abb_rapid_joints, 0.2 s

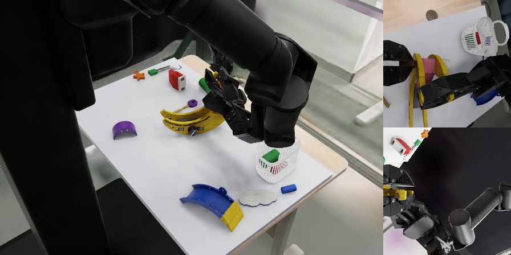R joints -48 -25 116 -46 19 -57 -59, 340 23 220, 29 95 13, 64 -29 72, 18. L joints -48 29 -69 -80 -4 16 -75, 393 35 167, -29 -42 -86, -91 40 11, 11. Camera -320 -720 898, 45 58 -68, 79 -61 0
T_ROB_R: MoveAbsJ [-47.6,-24.9,115.7,-45.9,18.8,-56.7,-59.2], vmax, fine, tool0;
T_ROB_R: g_MoveTo 17.9;
T_ROB_L: MoveAbsJ [-48.0,28.9,-68.6,-79.6,-4.1,16.1,-74.6], vmax, fine, tool0;
T_ROB_L: g_MoveTo 10.5;

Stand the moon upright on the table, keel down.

T_ROB_R: MoveAbsJ [-47.6,-24.7,115.7,-45.6,18.9,-57.1,-59.0], vmax, fine, tool0;
T_ROB_R: g_MoveTo 16.3;
T_ROB_L: MoveAbsJ [-48.0,28.5,-68.7,-79.2,-4.1,16.6,-74.6], vmax, fine, tool0;
T_ROB_L: g_MoveTo 28.9;
